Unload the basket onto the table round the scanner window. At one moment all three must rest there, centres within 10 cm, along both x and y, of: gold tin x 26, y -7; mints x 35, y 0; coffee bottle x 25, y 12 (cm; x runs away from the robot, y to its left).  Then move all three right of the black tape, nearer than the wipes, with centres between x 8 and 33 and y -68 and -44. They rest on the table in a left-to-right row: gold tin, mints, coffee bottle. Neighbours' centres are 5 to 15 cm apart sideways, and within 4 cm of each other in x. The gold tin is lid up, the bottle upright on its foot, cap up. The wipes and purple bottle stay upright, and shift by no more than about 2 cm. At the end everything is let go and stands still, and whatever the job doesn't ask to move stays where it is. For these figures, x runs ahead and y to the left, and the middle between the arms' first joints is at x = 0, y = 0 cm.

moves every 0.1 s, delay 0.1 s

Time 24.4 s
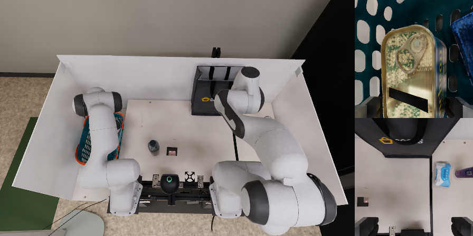C562 R569720380503600504600497500078e568636262 L360850386444582495583556498065e406700373

L504449498
L504427497
L504408495
L504391493
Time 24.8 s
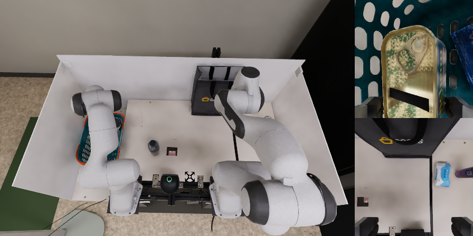C562 R569720380503600504600497500078e568636262 L360843388443582496582556497065e407694371

L506380490
L512379487
L517381484
L532395483
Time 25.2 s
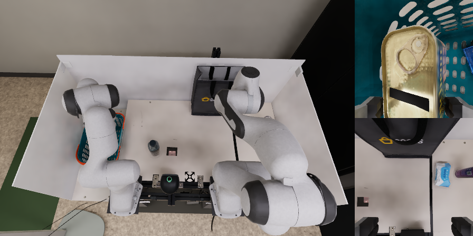C562 R569720380503600504600497500078e568636262 L359816391443582496582557497065e411672360

L545409482
L565432483500498499490
L581450486
L594467488
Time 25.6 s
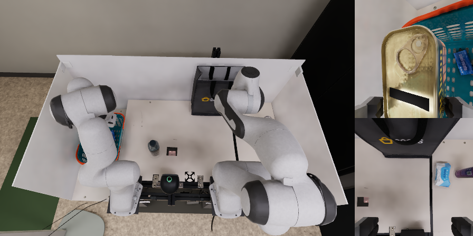C562 R569720380503600504600497500078e568636262 L369793392444583496583556500064e417653342

L600477491498498500490
L600483492
L597485493499497501490
L594485492500497502490
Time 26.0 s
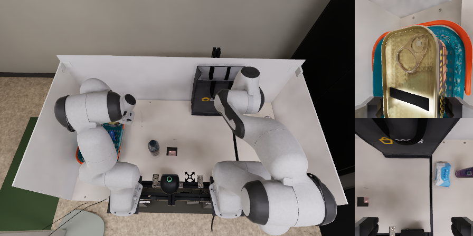C562 R569720380503600504600497500078e568636262 L399789394445583494584555499064e426648335

L591485491501496502490
L589484491501496502490
L588484492502496503490
L586484491502496503490
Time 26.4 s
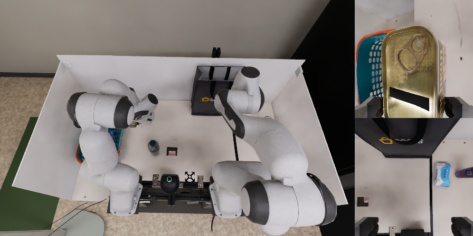C562 R569720380503600504600497500078e568636262 L430788393446584492584554500064e436647333

L586486489501496503490
L586488486501495503490
L586491485501495503490
L586493483501495503490
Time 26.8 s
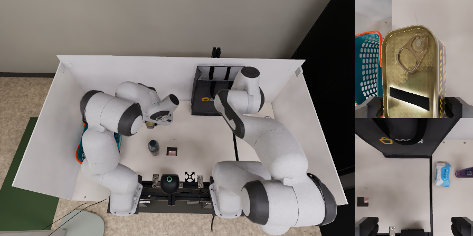C562 R569720380503600504600497500078e568636262 L459784389446584492584554503064e444648332

L586494483500495504490
L581500479500495504490
L578506476500496504490
L569520468501496504490
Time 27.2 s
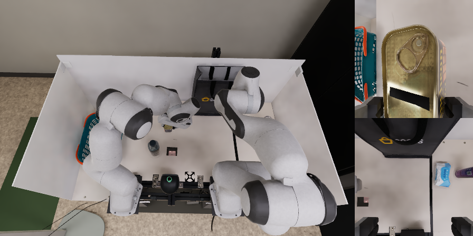C562 R569720380503600504600497500078e568636262 L487784383447584490584554504064e454652334

L561531460501496504490
L551540456501497504490
L543546455501497504490
L528550470501497504490
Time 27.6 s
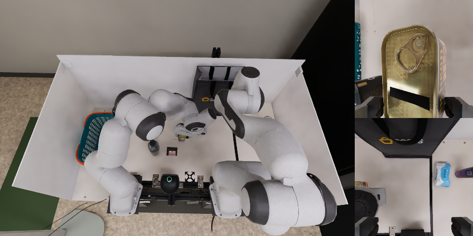C562 R569720380503600504600497500078e568636262 L508793370446584489584554505064e465660337

L516553484502497502490
L505543498502498502490
L498532507503498502490
L496519511504499502490
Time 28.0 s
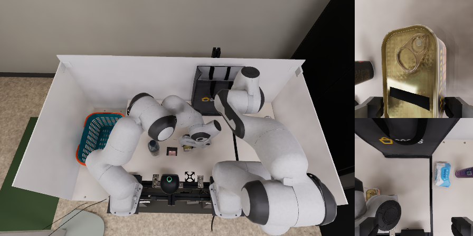C562 R569720380503600504600497500078e568636262 L514809361445583486583556505064e474670342

L497510512505500501490
L497502510505501501490
L497498508505502501490
L496498507505502501490
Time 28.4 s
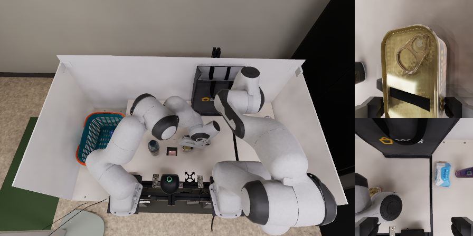C562 R569720380503600504600497500078e568636262 L515814362445582485583556507064e476674344

L495498507504502501490
L495498507504501501490
L495498507504501501490
L496497505504501501490
L496497504503501501490
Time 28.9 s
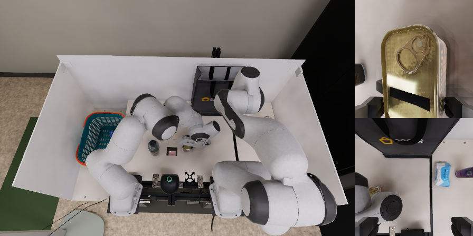C562 R569720380503600504600497500078e568636262 L514814363445582487583556507064e476674344

L496497502
L496498501
L496498501
L496498501
